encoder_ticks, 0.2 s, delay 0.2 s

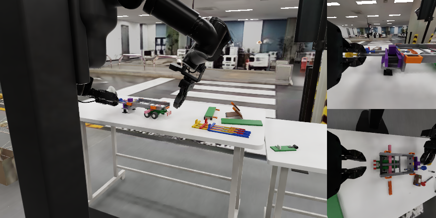R joints -39 -52 56 -94 -6 32 58, 447 -219 85, 5 41 -91, 99 -13 0, 19. L joints -6 40 -49 -95 -44 33 4, 500 215 51, 90 -12 -42, -42 5 -91, 11. Camera -728 -628 412, 89 37 -27, 39 -92 0
1606,1462,2687,977,1984,2410,2710,19,1976,2499,1486,969,1545,2429,2090,11

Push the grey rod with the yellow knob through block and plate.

1606,1462,2687,977,1984,2410,2710,20,1973,2485,1477,969,1534,2441,2085,0
